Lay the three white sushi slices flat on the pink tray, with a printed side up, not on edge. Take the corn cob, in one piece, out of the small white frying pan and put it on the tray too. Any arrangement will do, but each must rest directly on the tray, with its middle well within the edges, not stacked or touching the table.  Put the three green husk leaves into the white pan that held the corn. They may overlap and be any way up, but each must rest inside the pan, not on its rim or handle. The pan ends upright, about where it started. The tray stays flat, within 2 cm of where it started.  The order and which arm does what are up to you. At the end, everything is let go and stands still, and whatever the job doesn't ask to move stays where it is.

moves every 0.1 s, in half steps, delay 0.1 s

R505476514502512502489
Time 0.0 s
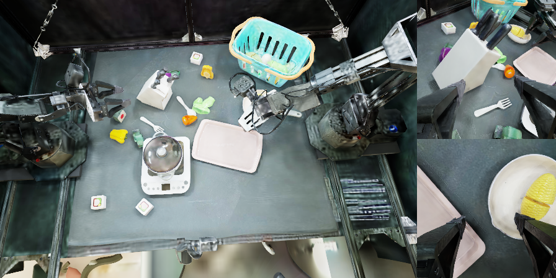C569 R537694346487594531576489564063 L438667352584534542552469420063

R510450529504524502489
R523430562510548503494
R529422585514566503500
R532464581514562499500
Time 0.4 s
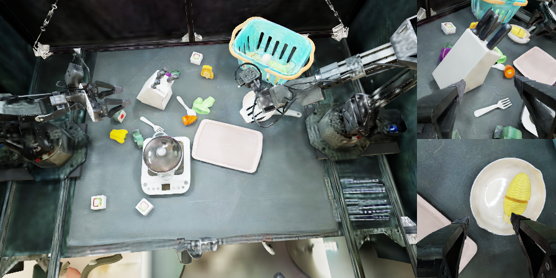C569 R542687354498593537589485543052 L438667352584534542552469420063

R531506565512548495500
R513514533506524496500
R499502512504508500500
R494494504
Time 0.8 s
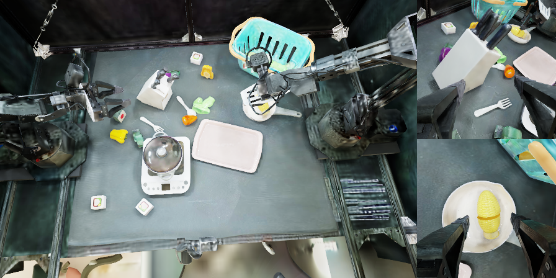C569 R546688361508591541596482523052 L438667352584534542552469420063

R494494504
R494494504
R494494504
R494494504
R494494504
R494494504
R494494504
R494494502
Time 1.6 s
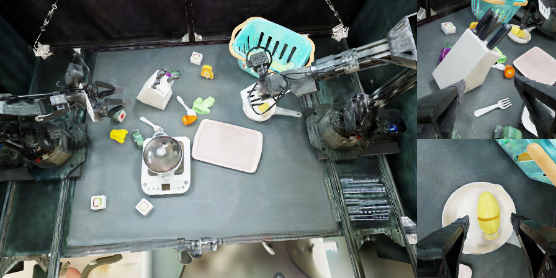C569 R546688362507591541596482523052 L438667352584534542552469420063

R494496500
R496496500
R496496500
R494496500
R496498500
R496498500
R496498500
R496496500
R496496500
R496498500
R496498500
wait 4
R495504494493484485500
R493508489486470471500
R497516488485468467500
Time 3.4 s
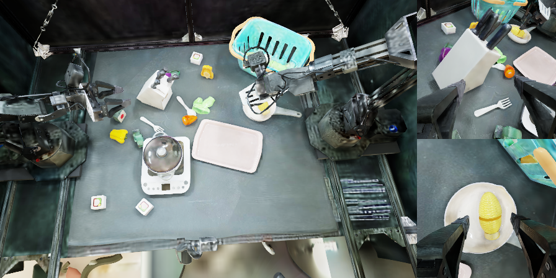C569 R545688361510591539591476532052 L438667352584534542552469420063

R499520490486474471500
R510530499493488481500
R518536505499498490500
R521538508
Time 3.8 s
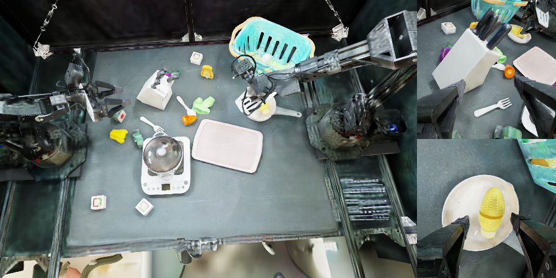C569 R545692360518591537584466543052 L438667352584534542552469420063

R523540508
R525540508
R525542508
R520528504
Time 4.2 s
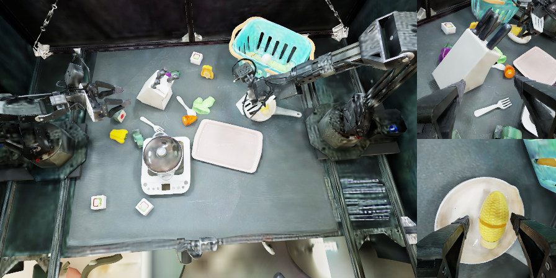C569 R547698361518591537584466543052 L438667352584534542552469420063

R514516501
R514508499
R514508499
R514508499
R514508499
R514508499
R514508499
R512508501
R514508499
R514508499498500498472
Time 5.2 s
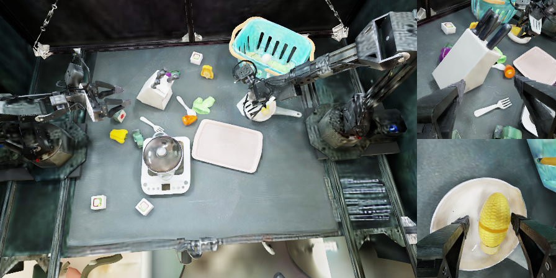C569 R547699362518591537584466543052 L438667352584534542552469420063

R514508499498500498472
R510508497498500500482
R507508493498500500486
R507508493498500500486
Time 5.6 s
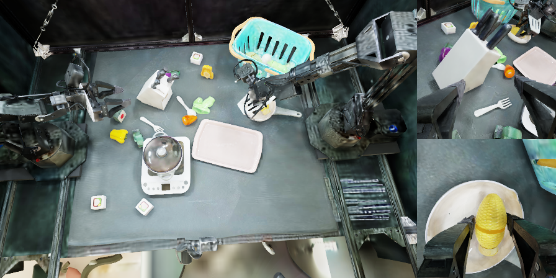C569 R548699363519591537584465542038 L438667352584534542552469420063

R507508493498500500486
R507508493
R507508493
R507508493
R507508493
R495472492498498504490
R483438491497498508490
R469408459497500516490
R460400429494504524490
R447432389492508529490
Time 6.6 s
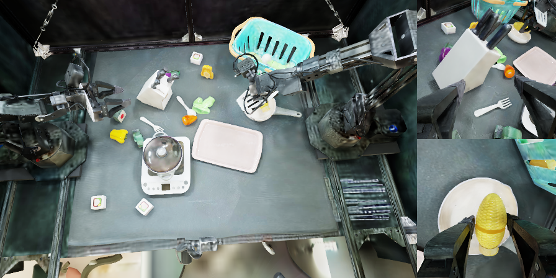C569 R544688358513592536586472542038 L438667352584534542552469420063

R438466367489512533490
R435498354485514533490
R433512354481518531490
R453538386484516521490
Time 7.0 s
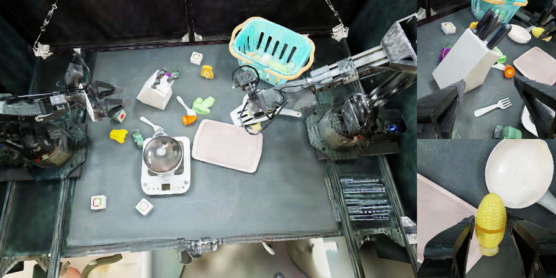C569 R533685334498596529594492533038 L438667352584534542552469420063

R469554415487512513490
R484554455493504507490
R494550479
R502544494
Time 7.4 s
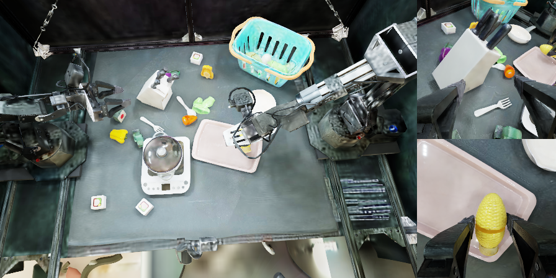C569 R528693324493597524596500528038 L438667352584534542552469420063

R508544499
R510530501
R510518503500500498490
R510508503
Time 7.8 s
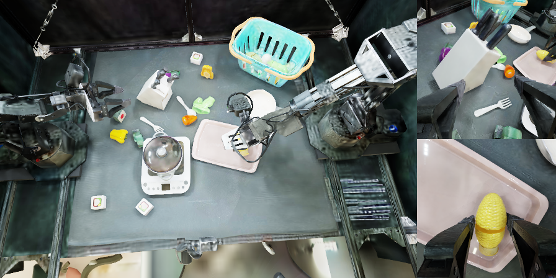C569 R527698324493597524596501528038 L438667352584534542552469420063

R512506503
R510506503
R512506503
R512506503
R512506503
R512506503
R512506503
R512506503
R512506503
R512506503
R512506503
R512506503
R506502502
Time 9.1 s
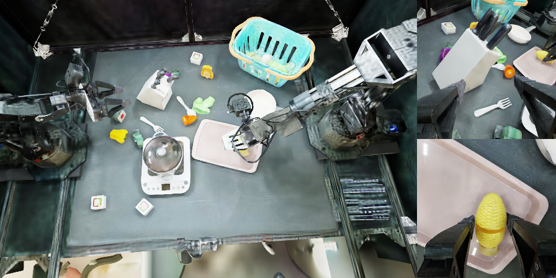C569 R528698324493597524596500528038 L438667352584534542552469420063

R504500502
hold
hold
R502500500500500500515
R502500500500500500515
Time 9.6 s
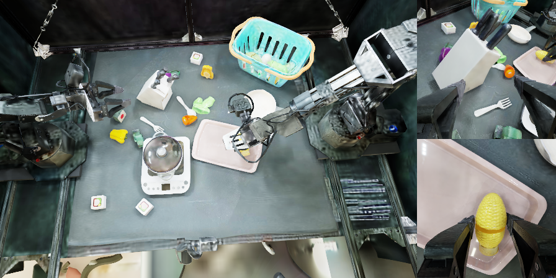C569 R529699324493597524596500528039 L438667352584534542552469420063

R502498500500500500511
hold
hold
hold
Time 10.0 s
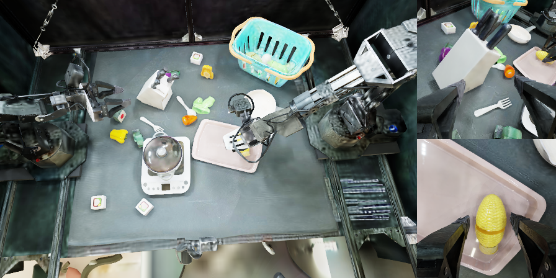C569 R529699324494597524596499528051 L438667352584534542552469420063

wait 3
R494468505498500502500
R485438509498498506500
R466410545495488508500
R447396580495478508500
R439396613495478508500
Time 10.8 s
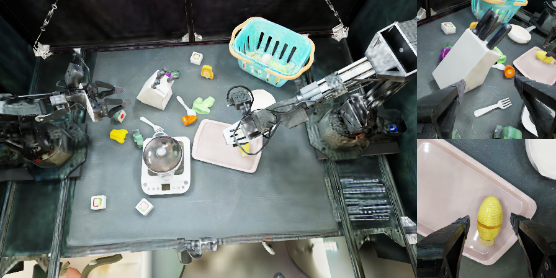C569 R526687330491597522593501537051 L438667352584534542552469420063

R434400627497480508500
R431414633496480506500
R429422635496478506500
R429434639496476506500
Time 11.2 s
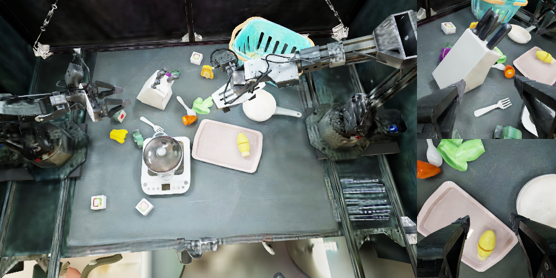C569 R516673353486597518586503551051 L438667352584534542552469420063

R428440643496474506500
R424450648501462510500
R424460650509450515500
R421478654515444517500
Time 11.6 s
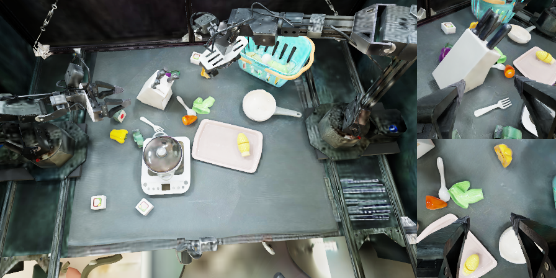C569 R505666378480597514570504571051 L438667352584534542552469420063

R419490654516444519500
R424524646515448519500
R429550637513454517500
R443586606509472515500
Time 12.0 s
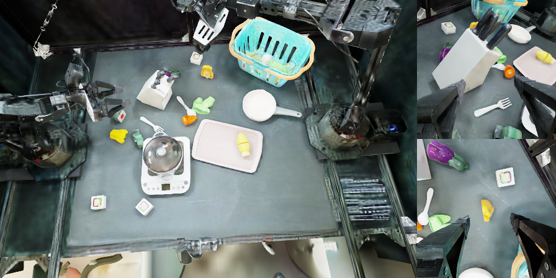C569 R494671403468594513541502591051 L438667352584534542552469420063

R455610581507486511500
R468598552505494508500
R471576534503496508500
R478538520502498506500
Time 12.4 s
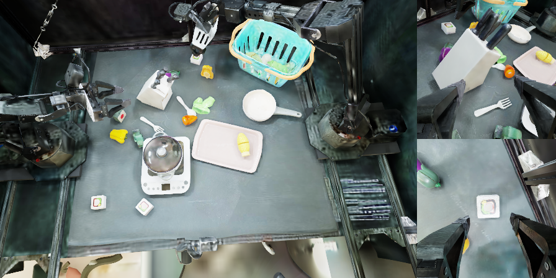C569 R489690413465593512534500594051 L438667352584534542552469420063

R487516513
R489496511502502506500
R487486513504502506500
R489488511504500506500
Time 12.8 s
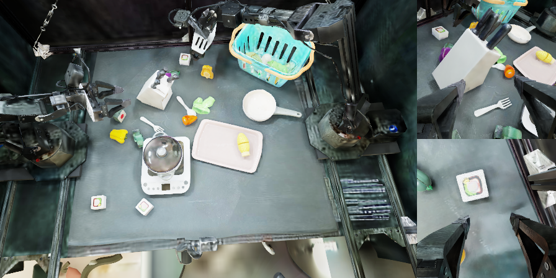C569 R489694413466593512534501594051 L438667352584534542552469420063

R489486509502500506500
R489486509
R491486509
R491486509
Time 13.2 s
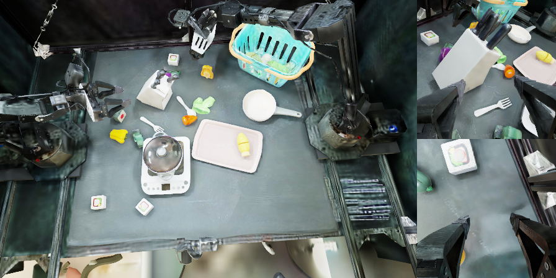C569 R489694413465593512534501594051 L438667352584534542552469420063

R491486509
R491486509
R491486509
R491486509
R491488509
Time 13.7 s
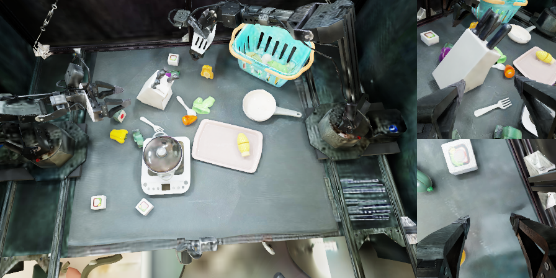C569 R489694413465593512534501594051 L438667352584534542552469420063

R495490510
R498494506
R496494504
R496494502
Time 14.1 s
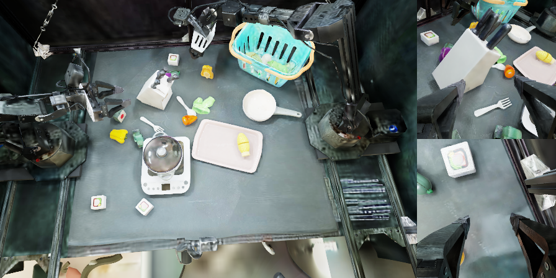C569 R488693414464592512534501594051 L438667352584534542552469420063

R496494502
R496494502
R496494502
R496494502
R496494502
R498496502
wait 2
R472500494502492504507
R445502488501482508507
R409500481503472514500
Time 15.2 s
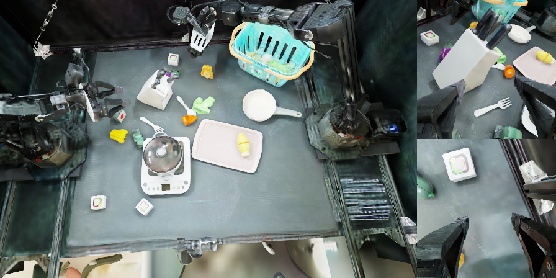C569 R485692415461591512531501595057 L438667352584534542552469420063

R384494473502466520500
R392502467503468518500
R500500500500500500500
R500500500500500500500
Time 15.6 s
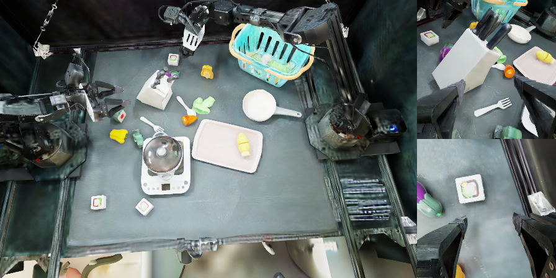C569 R479694415457590509526503596058 L438667352584534542552469420063

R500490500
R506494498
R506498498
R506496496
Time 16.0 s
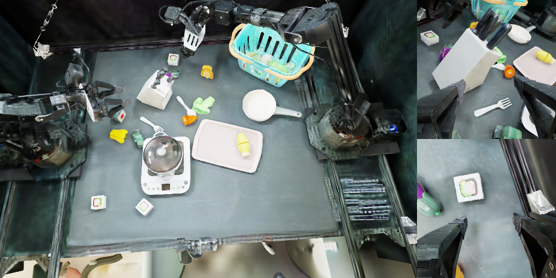C569 R478693416456589509525503597058 L438667352584534542552469420063

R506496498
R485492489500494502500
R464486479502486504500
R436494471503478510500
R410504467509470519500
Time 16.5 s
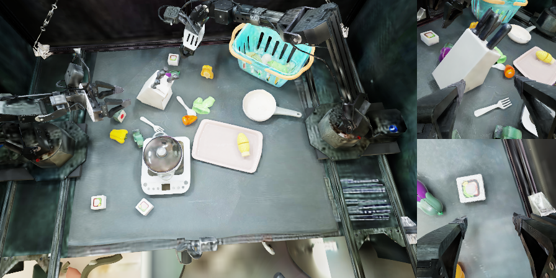C569 R478692415456590506524506597058 L438667352584534542552469420063

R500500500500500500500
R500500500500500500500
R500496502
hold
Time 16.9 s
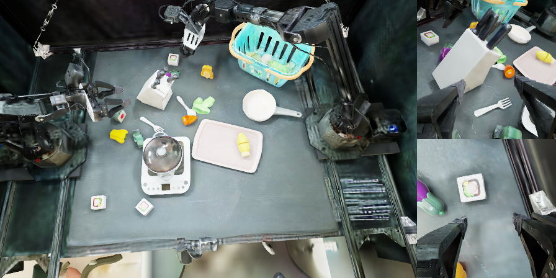C569 R478693415455589505525506597058 L438667352584534542552469420063

hold
R505500490504500500500
R508496477516496499500
R511488461528492500500
R504476452528488502500
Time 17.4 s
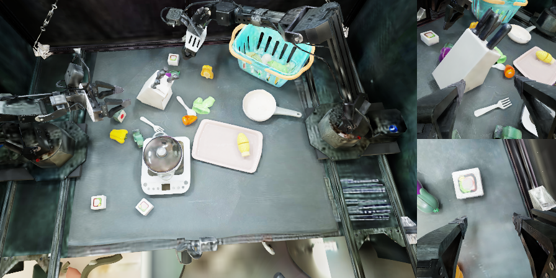C569 R481694414456589512524499597058 L438667352584534542552469420063

R497478458518490503500
R500486476508496503500
R503490490
R503490492
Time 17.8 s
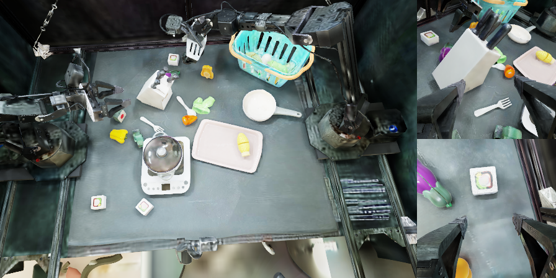C569 R480693410454587517520492598058 L438667352584534542552469420063

R502490494
R502488494
R502488494
R502490494
R502488494
R502490494
R502490494
R502490494
R502490494
R502490494
R500490494
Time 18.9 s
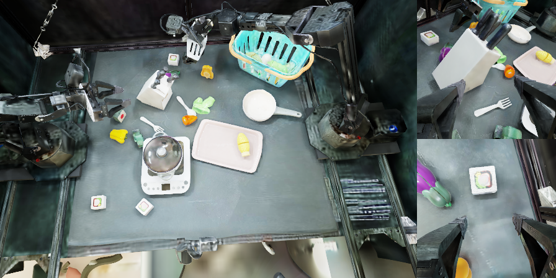C569 R480692410454587517521492598058 L438667352584534542552469420063

R500492496
R500496496
hold
R498500496
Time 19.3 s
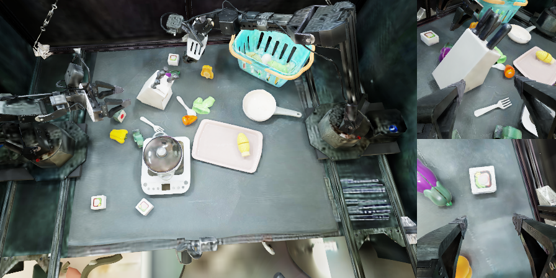C569 R480692410454587517521492597058 L438667352584534542552469420063

hold
hold
R498500496
hold
R498500496
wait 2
R474504498500496502496
R448510498500494502500
R428520500500492504500
R422534500500490504500
R440544501500494502500
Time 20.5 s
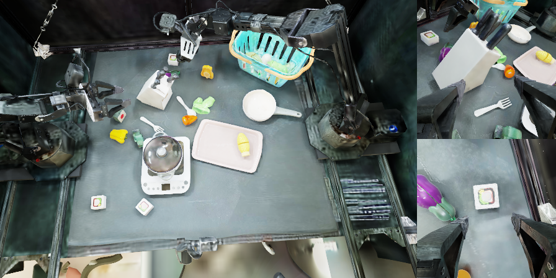C569 R472691410451586517519492598055 L438667352584534542552469420063

R458548503
R474552504
R482556503
R492540505
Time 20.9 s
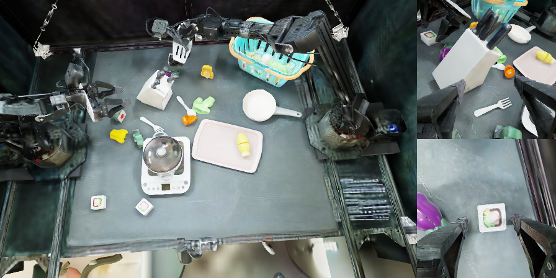C569 R466698410451585516517492598055 L438667352584534542552469420063

R497524508
R498514506
R498512506
R498512506
R498512506
R498512506
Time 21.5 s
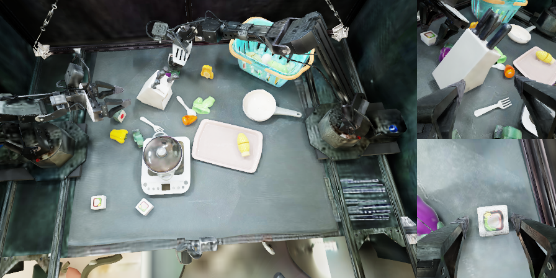C569 R465700410450585516517492598055 L438667352584534542552469420063

R500512506
R500508504
R500504502
hold
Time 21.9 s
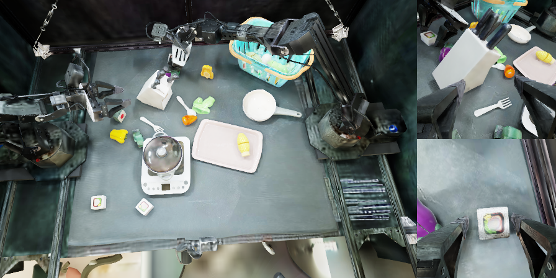C569 R465701411450585516517492598055 L438667352584534542552469420063

hold
hold
hold
R502504502
hold
R504502502
R504502502
R504502502
R504502502
R504502502
R504502502
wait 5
R502502500500500500469
R502502500500500500469
R500502498500500500482
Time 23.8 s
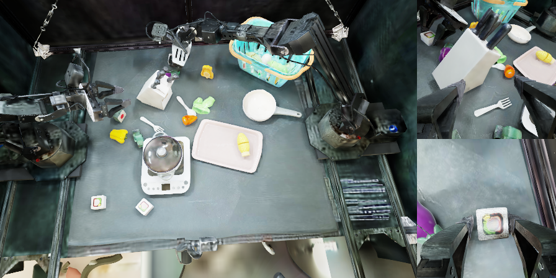C569 R465701411451586516517492598038 L438667352584534542552469420063

R498500496500500500487
R498500496500500500487
R498500496500500500487
R498500496
R498500496
R498500496
R498500496
R496464494502500502490
R493426489502498504490
R519402457500484502490
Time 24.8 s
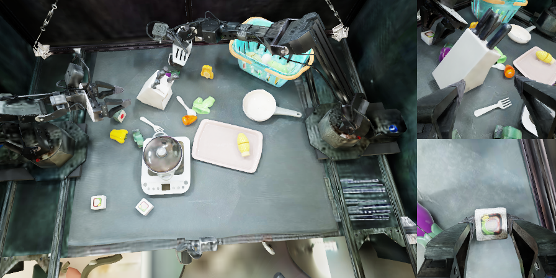C569 R466700411452586515517492598038 L438667352584534542552469420063

R544388425498470502490
R567396395498464502490
R578412380496464502490
R581430366496462500490
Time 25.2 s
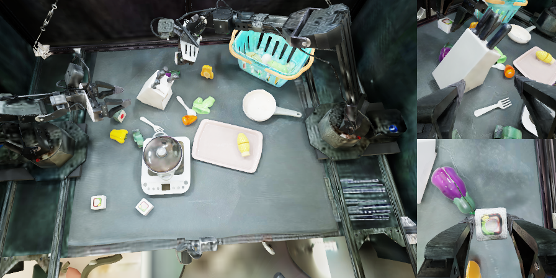C569 R477685398451587505498493600038 L438667352584534542552469420063

R580438358496458500490
R574456349494454500490
R569470343492452497490
R555492338492444499490
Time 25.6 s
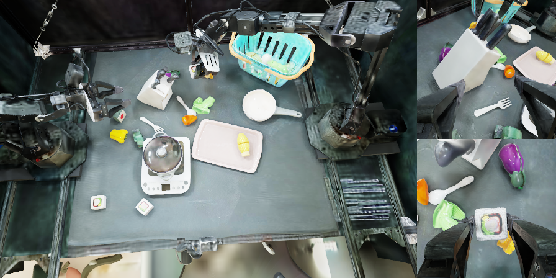C569 R491678374453588490472496596038 L438667352584534542552469420063

R544504331492434501490
R534532330490432499490
R526548330488434497490
R520558331490438495490
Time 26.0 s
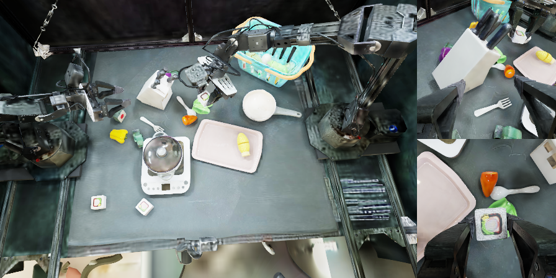C569 R498681347461587470437498577038 L438667352584534542552469420063

R517564333490440495490
R511568360492446497490
R507572386492452497490
R509572433494472496490
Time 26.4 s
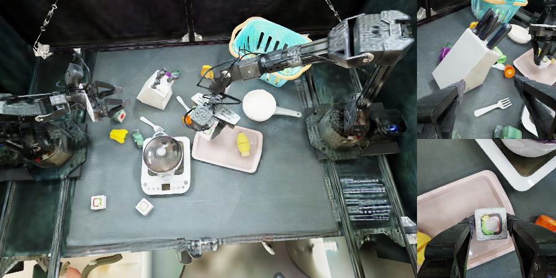C569 R499691324474586456414500551038 L438667352584534542552469420063

R511568463496488496490
R509558483
R509550487
R507534487
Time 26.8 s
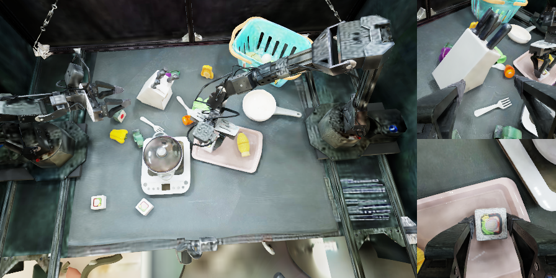C569 R500699321476586455412501548038 L438667352584534542552469420063

R507522487
R501506490498498498490
R495498494498500502490
R496500494
R495500494
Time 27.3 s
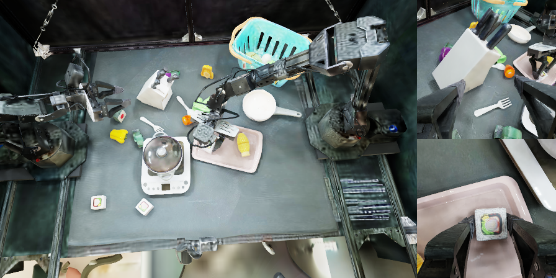C569 R500701321476586455412501548038 L438667352584534542552469420063

R498500494
R501502492
R498500494
R499500492
R499500492
R499500492
R501502492
R501502492
R500502494
R498502494
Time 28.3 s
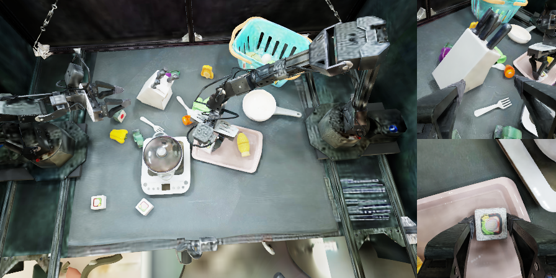C569 R499701321475586455412500548038 L438667352584534542552469420063

R500502494
R498502494
R498502494
R500502494
R500502494
R500502494
R500502494
R500502494
R500502494
R500502496
R500502496
R500502496
R500502496
R500502496500498498522
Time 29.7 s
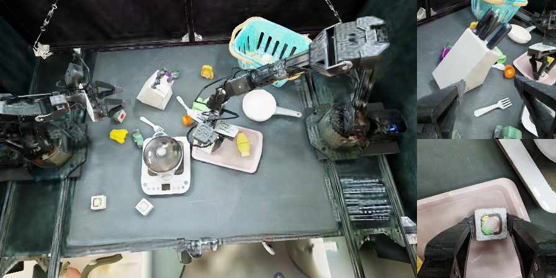C569 R499700320475585454412500548037 L438667352584534542552469420063

R500502496500498498522
R498500498500500500516
hold
hold
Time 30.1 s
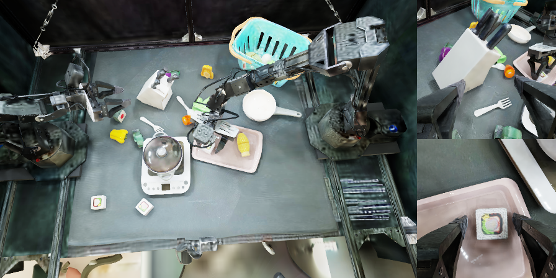C569 R500701320476586454412501547057 L438667352584534542552469420063

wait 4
R498474504
R497448508500502502500
R523436542514508495500
R548432576527512490500
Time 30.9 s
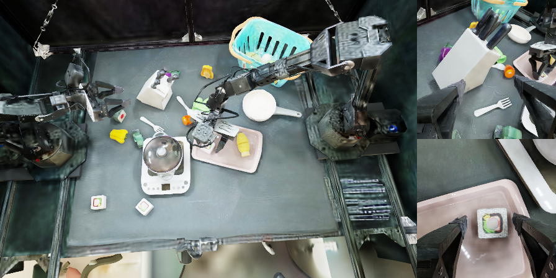C569 R500696321477587456413502549058 L438667352584534542552469420063

R565452610537516483500
R575474634544520479500
R542498650546520474500
R506510655547520468500
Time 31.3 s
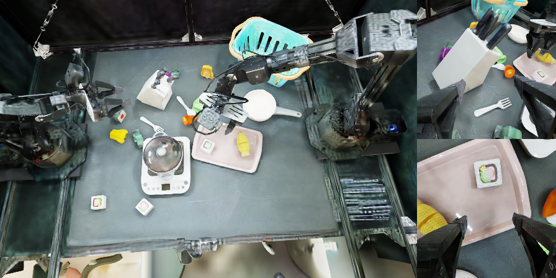C569 R509691337483596476418500557058 L438667352584534542552469420063

R466518646541516469500
R447522638534514473500
R459526611526512478500
R475526588521512484500
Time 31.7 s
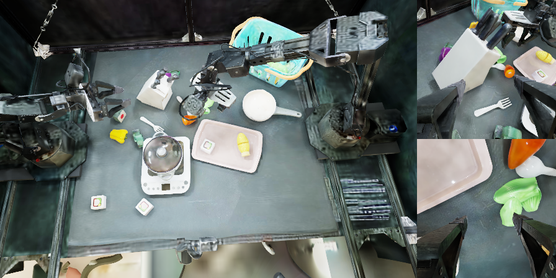C569 R503695360502600500424501565058 L438667352584534542552469420063

R492512554513508491500
R500498528506504498500
R503492516
R501492516
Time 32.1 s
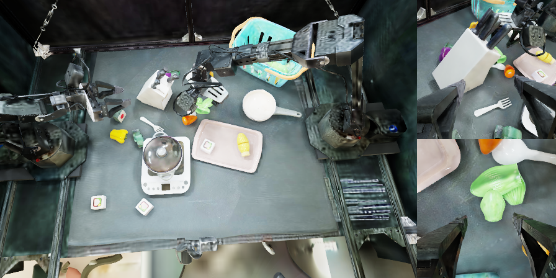C569 R502697365505600504425501566058 L438667352584534542552469420063

R503492516
R503492516
R503492516
R505492516
R505492516
R503492516
R503492516
R503492516
R503492516
R505492516
R501492512
R501492508
R500492504
R500494504
